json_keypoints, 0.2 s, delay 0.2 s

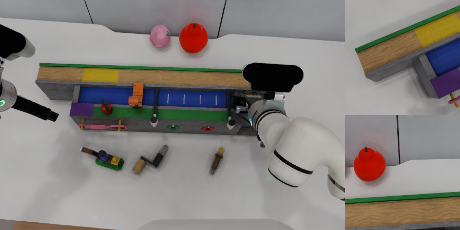R 439 -120 126, 65 1 -76, 1 -100 0, 22. L 346 336 171, 21 -8 -98, -35 -94 0, 40. Camera 112 40 771, 38 2 -93, 6 -100 0
{"right": {"points": [360.8, -120.8, 216.9, 438.4, -98.8, 125.5, 439.0, -141.1, 125.6]}, "left": {"points": [321.5, 345.5, 288.1, 335.6, 308.1, 170.9, 356.8, 364.7, 171.0]}}

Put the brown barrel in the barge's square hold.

{"right": {"points": [361.3, -120.2, 212.8, 438.8, -103.8, 121.4, 439.2, -134.6, 121.4]}, "left": {"points": [321.6, 345.6, 288.1, 335.8, 308.5, 170.9, 356.7, 364.4, 171.0]}}
